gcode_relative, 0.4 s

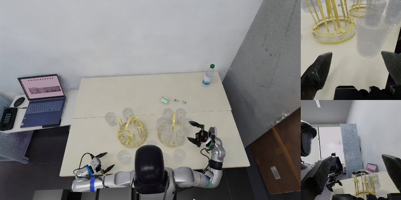R 201 -200 333, 25 82 51, 97 -24 -9, 82. L 154 255 75, 52 -80 -31, -84 -54 -4, 81. Camera -129 -6 1128, 55 -1 -83, -6 -100 -3

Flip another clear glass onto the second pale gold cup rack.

T2 G91 G1 X-16.9 Y-19.5 Z22.7 A2.0 B2.8 C0.7 S81.8
